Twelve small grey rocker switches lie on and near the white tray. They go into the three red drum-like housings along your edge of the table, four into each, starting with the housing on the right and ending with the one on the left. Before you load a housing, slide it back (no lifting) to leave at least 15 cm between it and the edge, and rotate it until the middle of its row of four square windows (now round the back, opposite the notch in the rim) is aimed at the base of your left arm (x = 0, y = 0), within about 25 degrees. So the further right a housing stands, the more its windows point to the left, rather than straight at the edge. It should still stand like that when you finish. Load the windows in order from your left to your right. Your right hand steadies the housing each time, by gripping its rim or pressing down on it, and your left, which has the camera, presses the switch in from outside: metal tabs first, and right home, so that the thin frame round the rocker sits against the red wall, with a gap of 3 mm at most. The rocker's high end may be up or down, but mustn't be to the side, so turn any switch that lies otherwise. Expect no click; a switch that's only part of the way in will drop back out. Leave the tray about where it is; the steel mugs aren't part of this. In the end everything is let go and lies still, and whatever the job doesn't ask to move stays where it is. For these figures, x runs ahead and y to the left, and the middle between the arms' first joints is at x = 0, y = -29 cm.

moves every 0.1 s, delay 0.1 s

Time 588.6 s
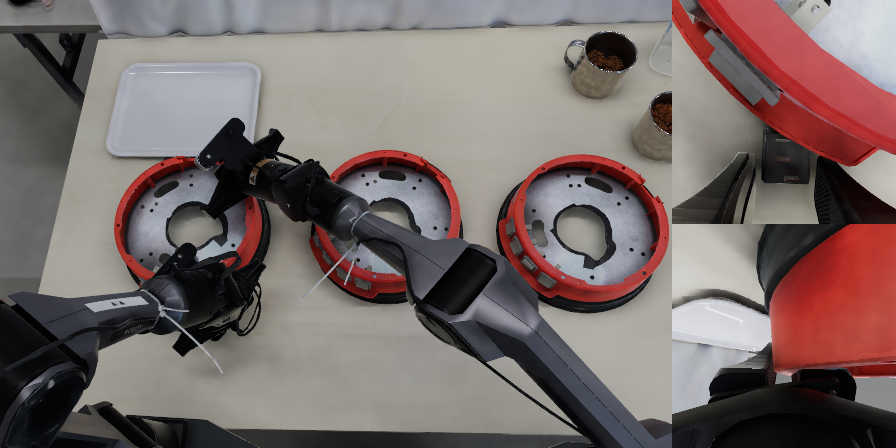C567 R440696358435557550440500420013 L444709302481597515565501576032

R502519492496499496490
R502518492496499496490
R502518492497498496490
R502518492497498496490
R502518492497498496490
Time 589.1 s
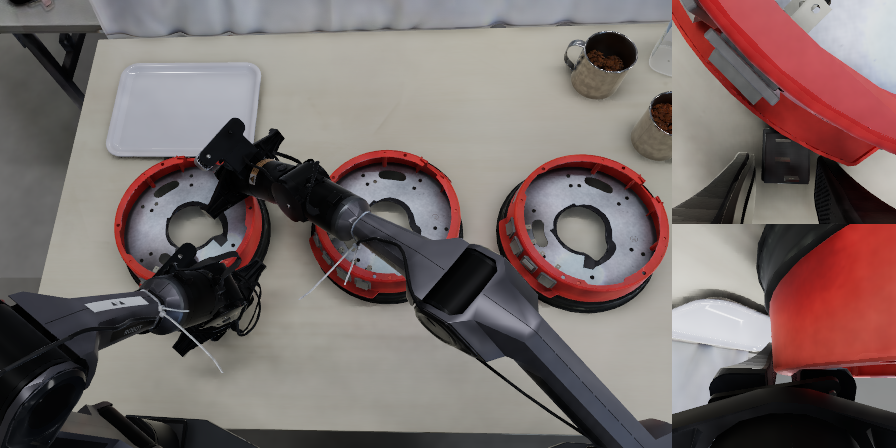C567 R440696358435558550440500420013 L444709302481597515565501576032

R502519493497498496490
R503519493497498495490
R503518493497499495490
R503518493497499496490 L500500500500500500494
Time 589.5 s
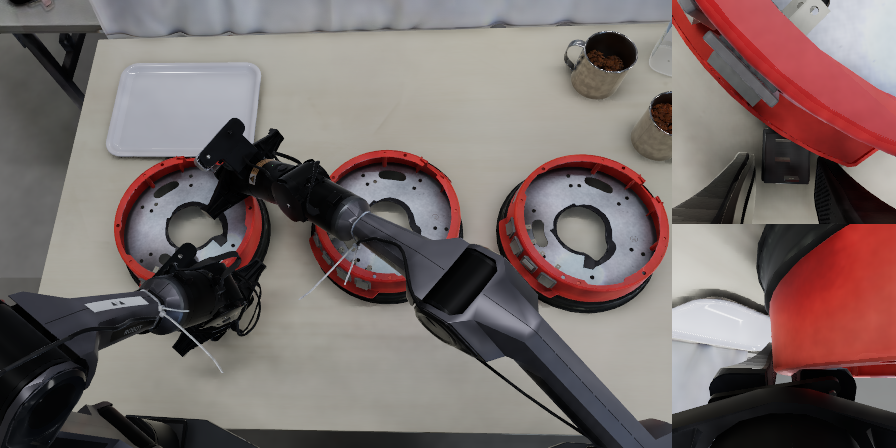C567 R440696358435558550440500420013 L444709302481597515565501576032

R503519493496499496490 L500500500500500500494
R502518492496498496490 L500500500500500500488
R503519493497498496490 L500500500500500500488
R503518493497498496490 L500500500500500500488
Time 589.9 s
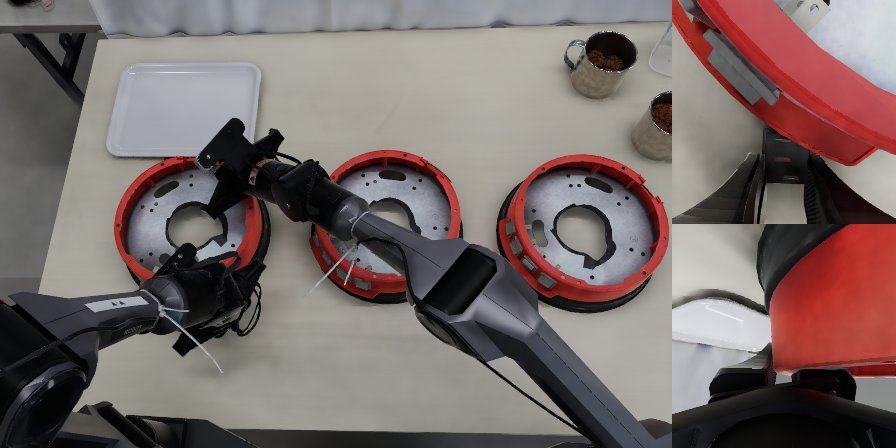C567 R440696357435558549440500420013 L444709302481597515565501576019

R503519493497498495490 L500500500500500500489
R503519493497499495490 L500500500500500500494
R503518493497499496490 L500500500500500500494
R503518493496499496490 L503499497500500500494
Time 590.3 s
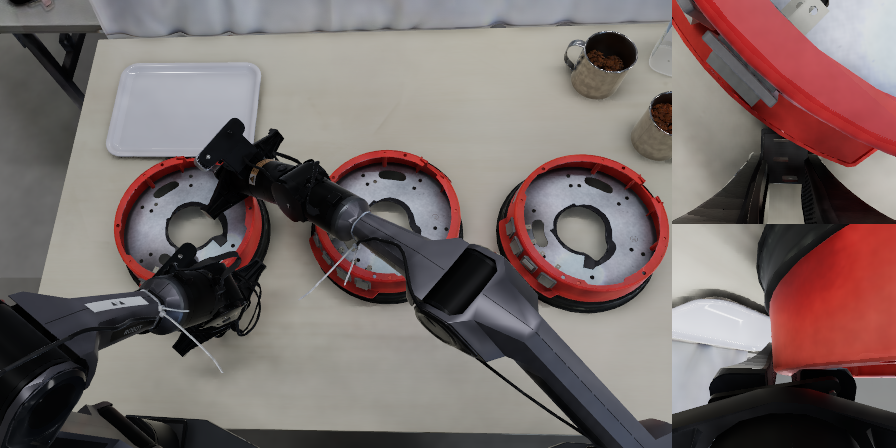C567 R440696357435558550440500420013 L444709302481597515565501576019

R503518493497498496490 L505499494500500500504
R503519493497498496490 L506498492
R503519493497498495490 L506498490
R503519493497499495490 L505497490
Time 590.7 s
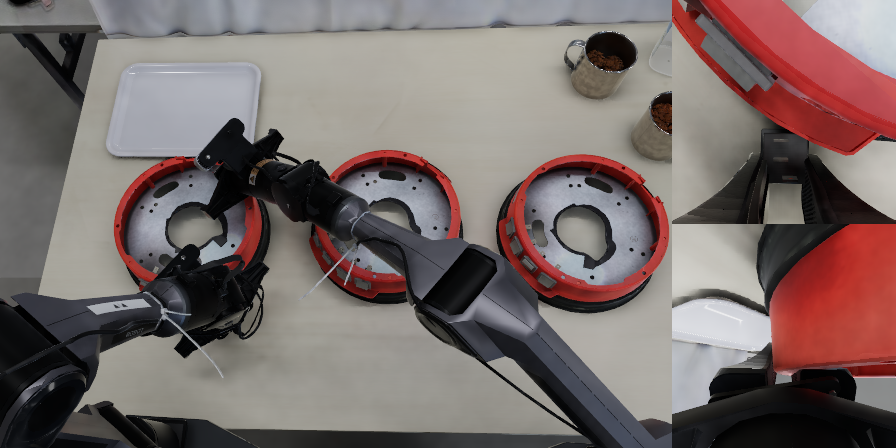C567 R440696357435557549440500420013 L445709301481597515566501575019

R503518493496499496490 L505497490
R503519493496499496490 L505497490
R503518493497499496490 L504496491
R503518493497498496490 L503496494
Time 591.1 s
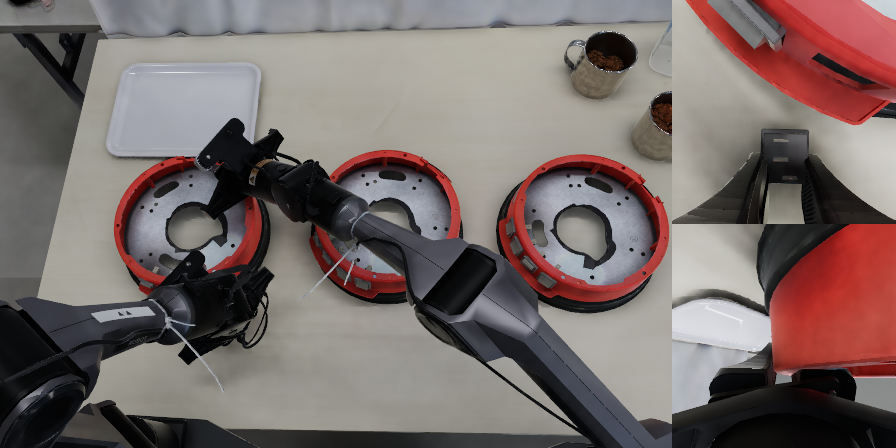C567 R440696357435558550440500420013 L446709299481597515567502574019

R503518493496498496490 L501497496
R503518493497498495490 L501497498
R503519493497499495490 L501497498
R503518493496499496490 L501497498
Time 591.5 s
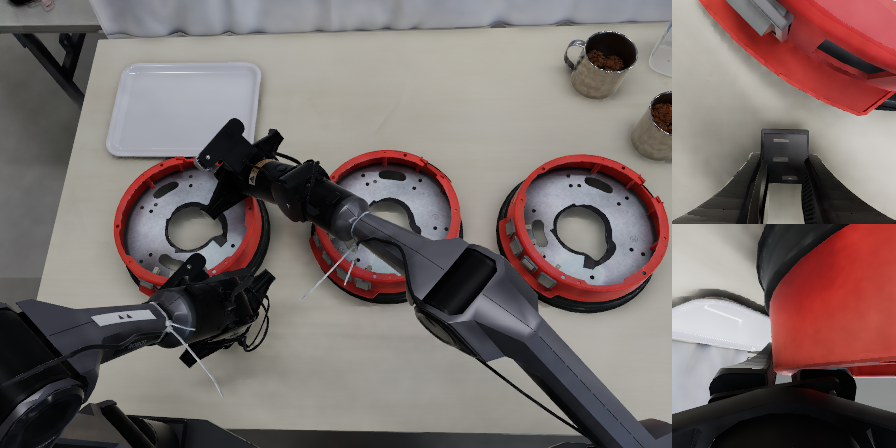C567 R440696357435557549440500420013 L447709298481597515566502575019

R503518493496499496490 L501497499
R503518493497498496490 L500498499
R503518493497498496490
R503518493497498495490
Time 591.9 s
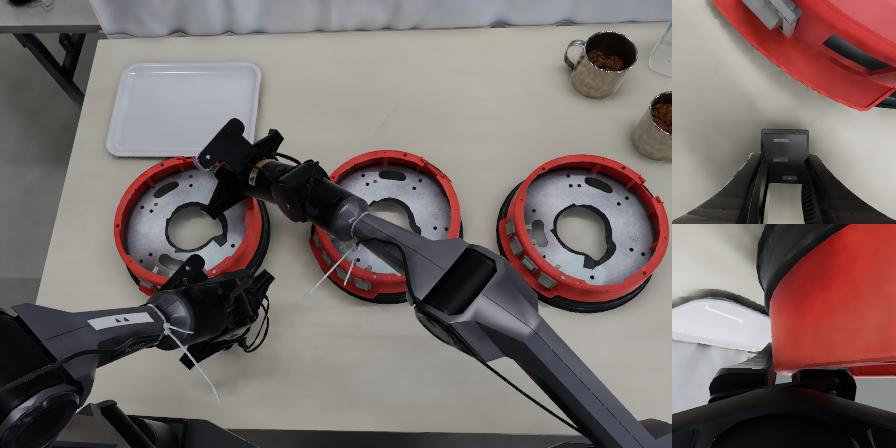C567 R440696357435557549440500420013 L447708298480597515565501576019

R503519493497499495490
R503518494496499496490
R503518493496499496490
R503518493497498496490
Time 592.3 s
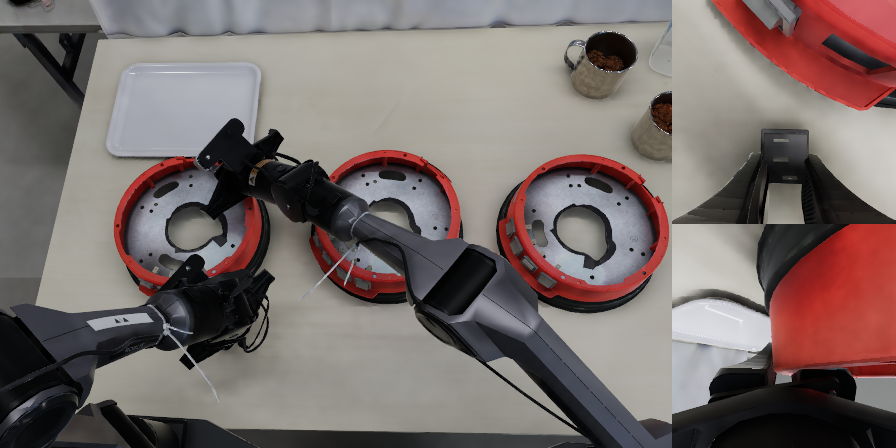C567 R440697357435558550440500420013 L447708298481597515565501576019

R503519493497498496490
R503518493497498495490 L506500500500507500500
R503518493497499495490 L511499500500514500500
R503519494496499496490 L516499500500520500500
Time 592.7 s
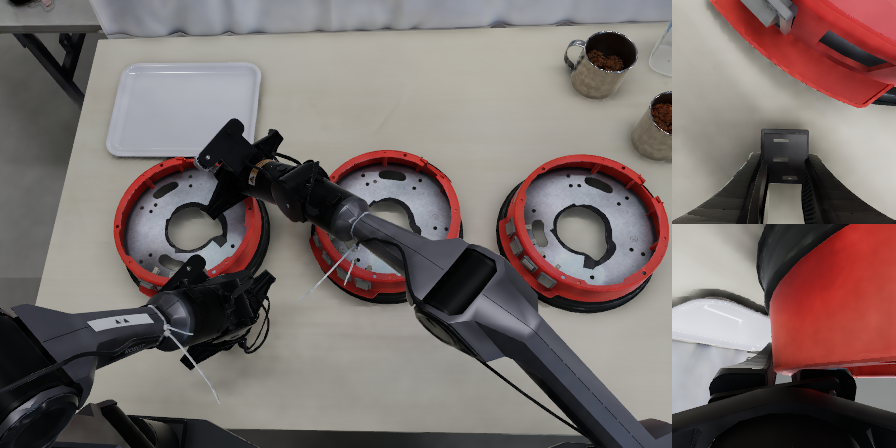C567 R440696357435558549440500420013 L448708297481597515568502573019

R503519494496499496490 L518498501500522499500
R503518493497499496490 L520498502500523499500
R503518493497498496490 L521498503501523498500
R503518493496499496490 L523498503501523498500
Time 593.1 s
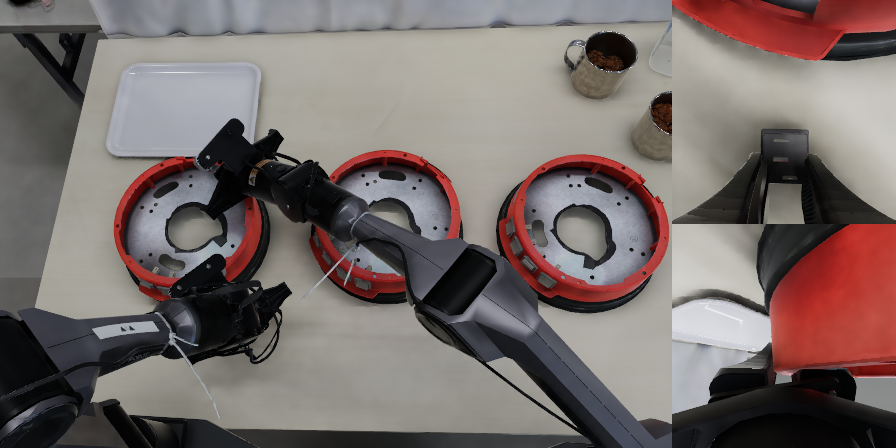C567 R440697357435558550440500420013 L452708296484597518583504555019

R503518493497498495490 L523497503501523498500
R503518494497499496490 L523497503501524498500
R503518493496499496490 L523497503501524498500
R503519493496499496490 L523497503501524498500
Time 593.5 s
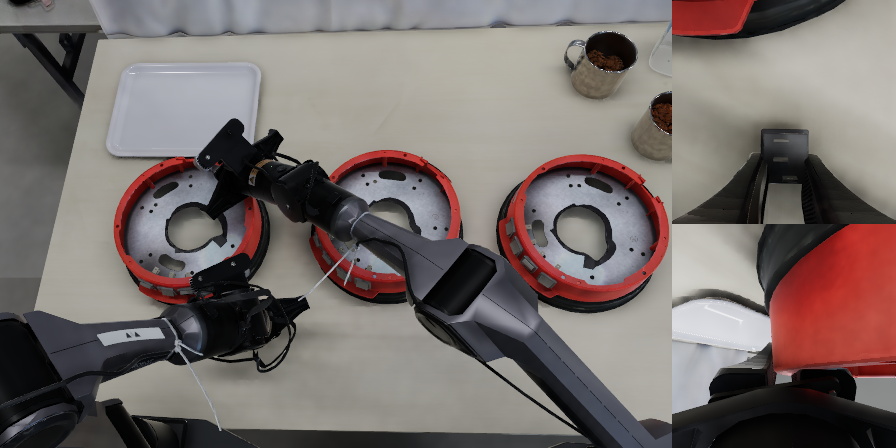C567 R440696357435558549440500420013 L457708296489597521594504533019

R503518494497499496490 L524497503501523498500
R503518493496499496490 L524498503501523497500
R503518493496499496490 L524498502501523497500
R503518493496499496490 L524498502500523498500
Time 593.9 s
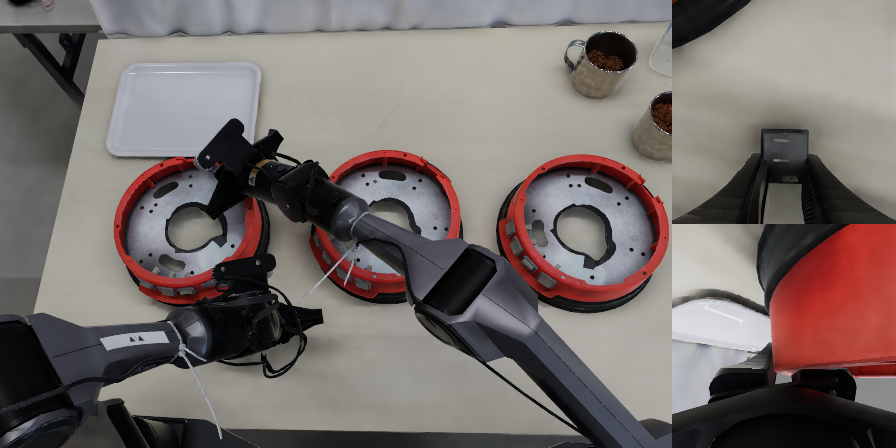C567 R440696357435558549440500420013 L462707296495597523599503509019

R503518493496499496490 L523498502500522498500
R503518493497499496490 L518499502500516498500
R503518494497499496490 L516501501500514499500
R503518493496499496490 L515501501501513499500
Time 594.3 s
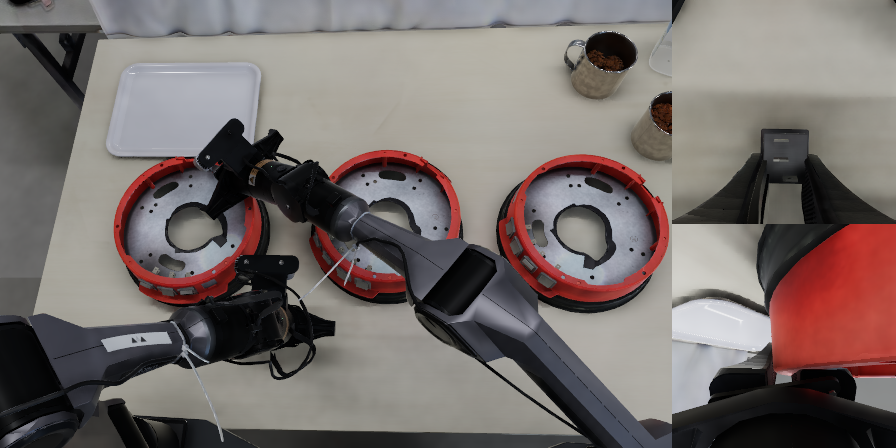C567 R440697357435558550440500420013 L467706296500597522600503491019

R503518493496499496490 L515501502501514499500
R503518493496499496490 L514501502500512498500
R503518493497499496490 L511503502500508498500
R503518493497499496490 L508506503500504499500
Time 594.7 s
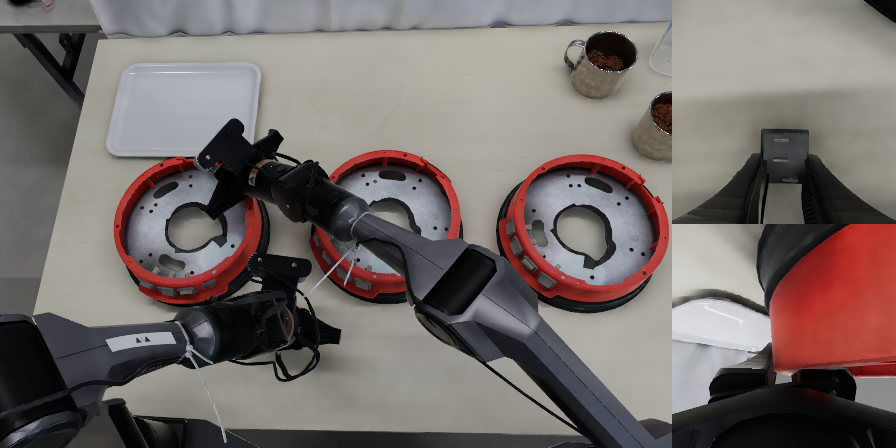C567 R440697357435558550440500420013 L470706296502598522598502478019

R503519493496499496490 L506507503
R503518493496499496490 L505506503
R503518493497499496490 L506504503
R503518493497499496490 L505502503
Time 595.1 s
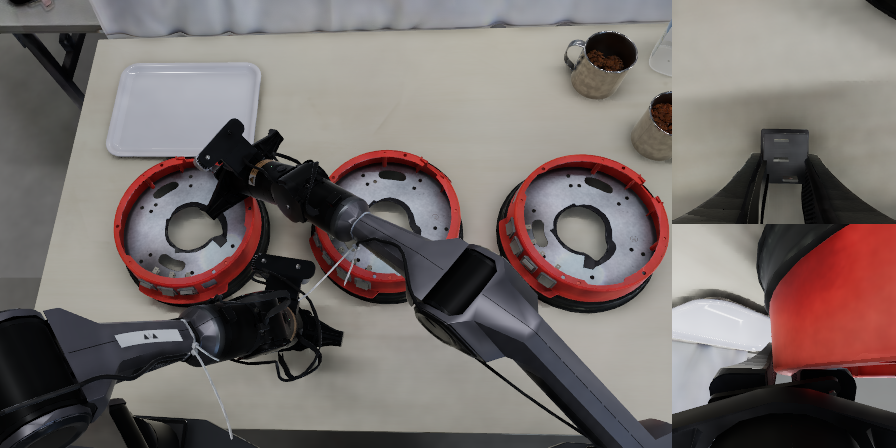C567 R440697357435558550440500420013 L470708296502598522598502479019

R503518494496499496490 L505502503501501499515
R503518493496499496490 L505502503501502499515
R503518493497499496490 L505502503501502499510
R503518493497499496490 L504501502
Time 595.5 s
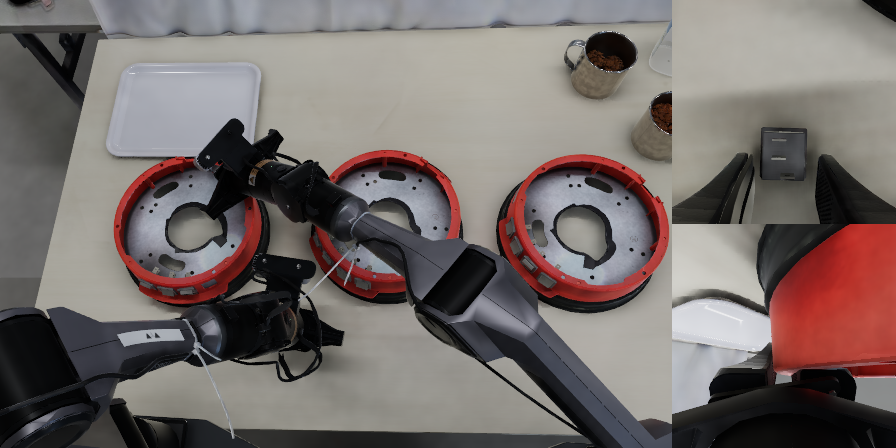C567 R440697357435558550440500420013 L470708296503598522598502478033

R503518493496499496490 L503500502
R503519493496499496490 L502500501
R503518493497499496490
R503518493497499496490
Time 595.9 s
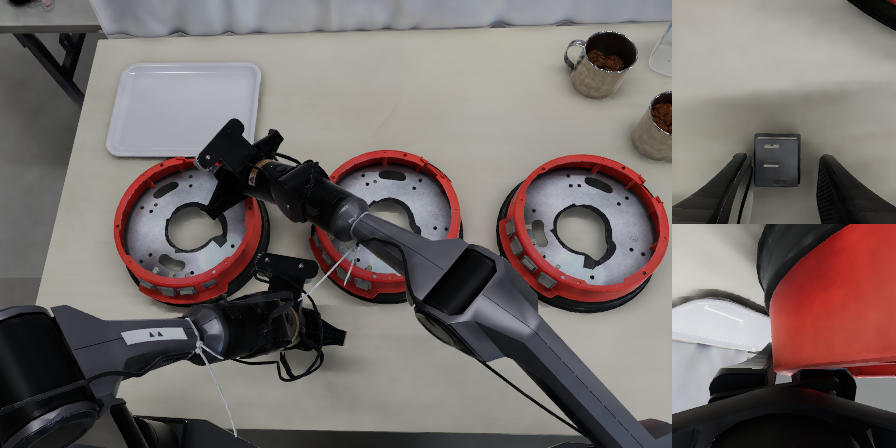C567 R440697357435558550440500420013 L471708297504597522597502477034

R503518493496499496490
R503518493496499496490
R503518493497499496490
R503518493497499496490
R503518493496499496490
R503518493496499496490
R503518493496499496490
R503518493496499496490
R503518494497499496490
R503518493497499496490
R503518493496499496490
R503518493496499496490 L499493499
R503518493497499496490 L499486497
R503518493497499496490 L500480494499501499500
R503518493496499496490 L501478491498501498500
R503518493496499496490 L508480479494505494500
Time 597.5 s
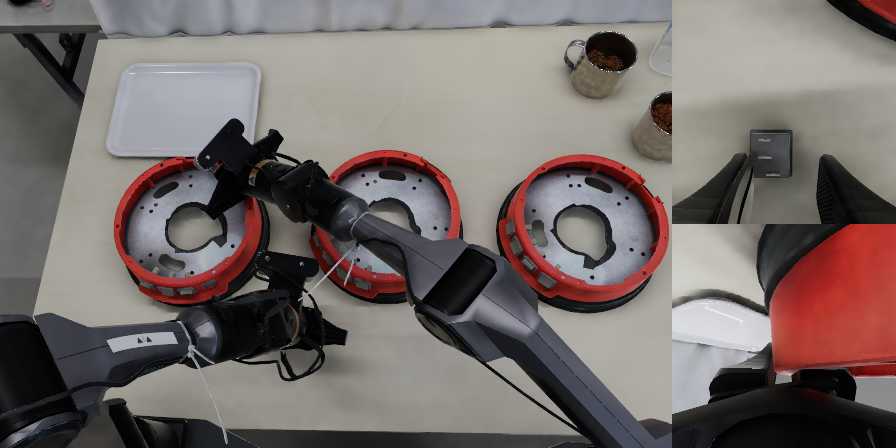C567 R440697357435558550440500420013 L472704296505597522597500476034

R503518493496499496490 L514483469492509490500
R503519493497499496490 L512489473493508491500
R503518493497499496490 L514491470493509488507
R503518493496499496490 L518491467493510485507
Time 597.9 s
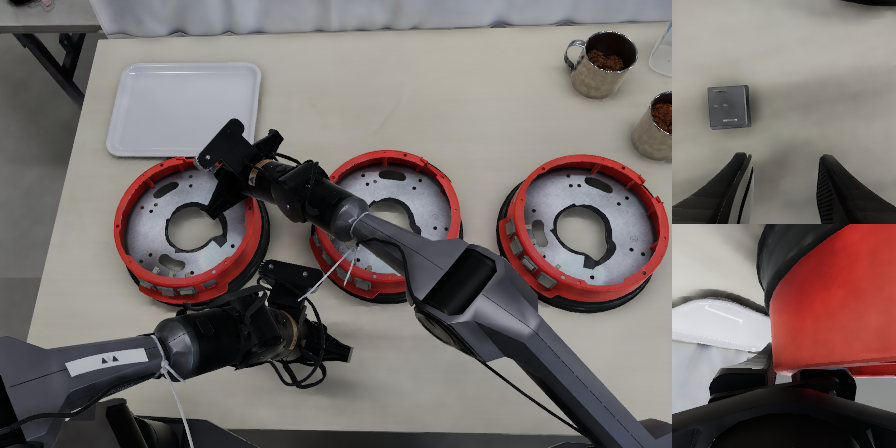C567 R440697357435558550440500420013 L476700288516598514595489469037

R503518493496499496490 L515492475495509488500
R503518493496499496490 L517490476497508485500
R503518493497499496490 L519487475498509482500
R503519493496498496490 L520484474501509478500
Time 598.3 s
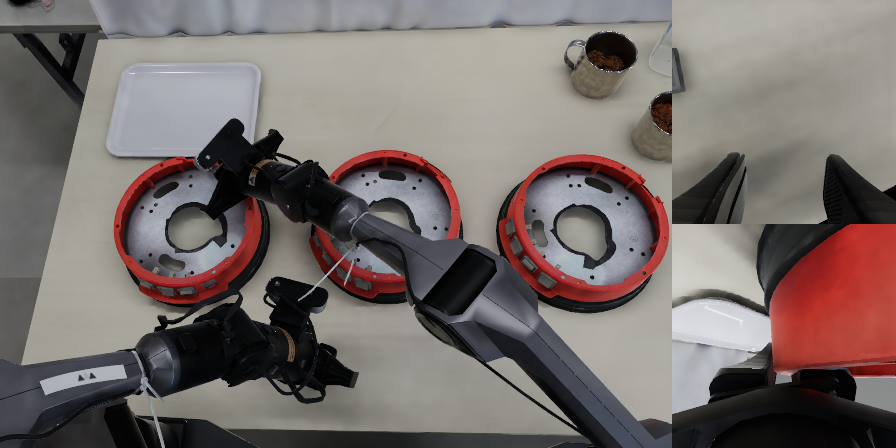C567 R440697357435558550440500420013 L482697279533594506588472461040

R503518493496499496490 L520482478504508477500
R503518493497498495490 L513484489509504479500
R503518494497499496490 L506486499514500481500
R503519494496499496490 L494495513517493488500
